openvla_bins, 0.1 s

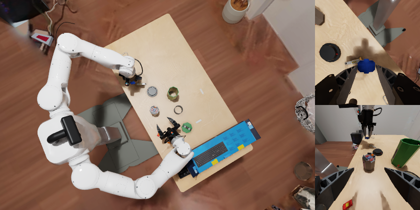R 36 114 1294, -50 -63 60, 81 -58 8, 82. L -176 -167 1359, -2 22 97, -98 -20 3, 46. Camera 1407, 0 -14 -99

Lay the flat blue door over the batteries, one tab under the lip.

128 128 128 128 128 129 254 131 131 125 129 128 130 101
